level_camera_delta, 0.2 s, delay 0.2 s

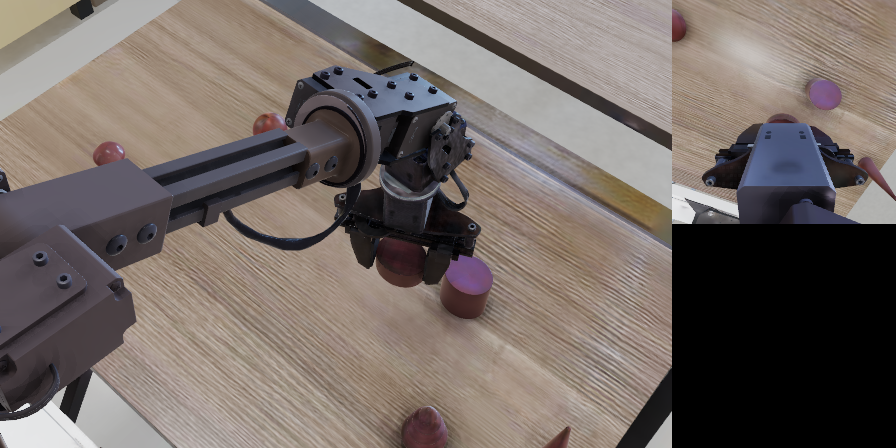R 48 494 325, 2 100 3, 96 -1 -29, 38. Camera 586, 0 81 58, 100 0 0

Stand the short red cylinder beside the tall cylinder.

R549504476499509501462
